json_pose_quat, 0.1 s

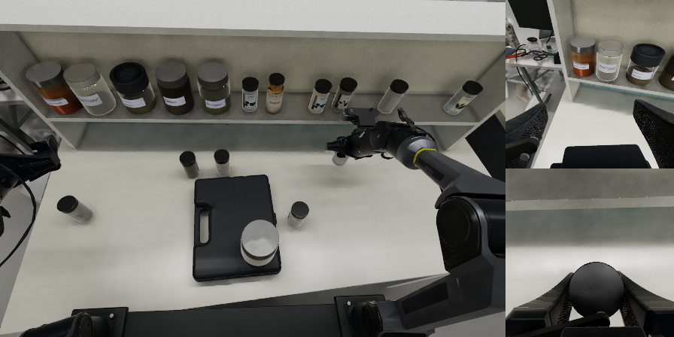R 420 -326 112, 48 0 -88, -1 -100 0, 42. L 297 374 309, 88 22 -42, 24 -97 0, 99. Camera 14 -21 694, 51 -5 -86, -5 -100 3
{"right": {"position": [0.420, -0.326, 0.112], "rotation": [0.000, -0.969, 0.006, -0.247], "gripper": 0.042}, "left": {"position": [0.297, 0.374, 0.309], "rotation": [0.064, -0.835, -0.104, -0.536], "gripper": 0.099}}

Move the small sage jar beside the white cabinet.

{"right": {"position": [0.423, -0.336, 0.088], "rotation": [0.000, -0.967, 0.003, -0.254], "gripper": 0.000}, "left": {"rotation": [0.065, -0.835, -0.105, -0.536]}}
